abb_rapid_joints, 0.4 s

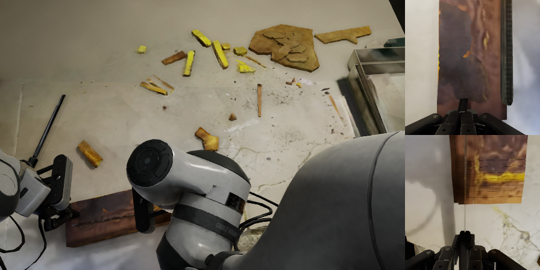R joints 35 3 16 -145 -8 142 -34, 280 25 89, 0 -12 -99, 100 3 0, 17. L joints -5 -3 15 -158 -14 141 109, 321 331 60, -21 -22 -95, -97 -4 22, 0. Camera 147 21 772, 43 -8 -90, -19 -98 0
T_ROB_R: MoveAbsJ [35.1,2.8,16.2,-145.2,-8.3,141.6,-33.8], vmax, fine, tool0;
T_ROB_R: g_MoveTo 17.2;
T_ROB_L: MoveAbsJ [-4.8,-2.5,15.1,-157.8,-14.4,140.5,108.6], vmax, fine, tool0;
T_ROB_L: g_MoveTo 0.4;

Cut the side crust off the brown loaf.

T_ROB_R: MoveAbsJ [35.6,3.4,16.2,-144.9,-9.3,141.9,-33.0], vmax, fine, tool0;
T_ROB_R: g_MoveTo 0.4;
T_ROB_L: MoveAbsJ [-4.9,0.3,15.2,-156.9,-14.6,141.1,109.2], vmax, fine, tool0;
